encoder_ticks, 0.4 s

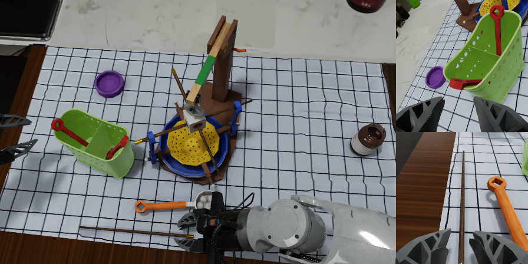R joints -43 -30 -5 -125 36 15 14, 208 29 43, 1 79 -62, 100 -1 1, 25. L joints 62 25 -27 -114 -41 -24 -22, 351 336 179, 56 -54 -62, -83 -32 -46, 29. Camera 88 -12 806, 42 3 -91, 8 -100 0
1559,1701,1986,625,2455,2217,2205,25,2752,2335,1739,746,1583,1777,1797,29

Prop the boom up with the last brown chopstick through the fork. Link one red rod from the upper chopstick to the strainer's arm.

1559,1701,1986,625,2455,2217,2205,24,2760,2335,1728,750,1072,2049,1689,28
